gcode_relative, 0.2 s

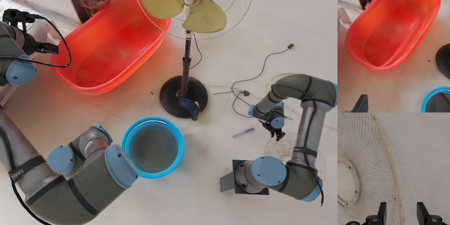R 347 -790 48, -46 -25 -85, 74 41 -53, 44. L 373 474 884, 50 0 -87, -2 -100 -1, 88. Camera -158 -13 1544, 41 1 -91, 4 -100 1

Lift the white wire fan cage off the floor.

T1 G91 G1 X-0.3 Y-0.2 Z-0.3 A0.0 B0.0 C0.0 S40.0
